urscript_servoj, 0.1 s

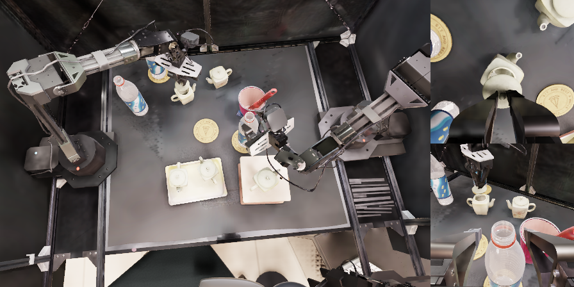R joints 30 2 33 -72 79 122, 23 -93 216, 81 46 -37, 50 -87 0, 52. L joints 31 14 5 1 69 -32, 221 111 125, 0 0 -100, -51 -86 0, 8. Camera -273 28 933, 30 -2 -95, -10 -100 -1
servoj([0.5234, 0.0322, 0.5681, -1.2633, 1.3714, 2.1293]) # right
rq_move(3) # right
servoj([0.5371, 0.2454, 0.0900, 0.0221, 1.1970, -0.5607]) # left
rq_move(216) # left

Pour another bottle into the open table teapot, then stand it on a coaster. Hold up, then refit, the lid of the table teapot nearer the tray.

rq_move(0) # right
servoj([0.5384, 0.2632, 0.1246, 0.0237, 1.1460, -0.5579]) # left
rq_move(255) # left
